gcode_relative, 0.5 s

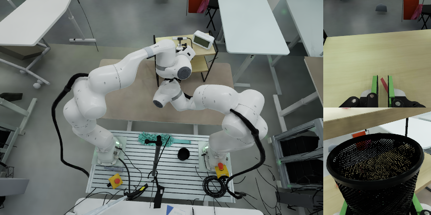R 491 -80 230, 92 -34 -20, -35 -94 0, 80. L 540 -72 369, 89 9 -44, 10 -100 1, 13. Camera -232 -16 1139, 42 2 -91, 5 -100 0

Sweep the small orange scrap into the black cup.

T1 G91 G1 X0.0 Y0.0 Z0.0 A0.0 B0.0 C0.0 S39.0
T2 G91 G1 X31.7 Y0.2 Z-12.8 A0.1 B-0.3 C4.5 S5.0
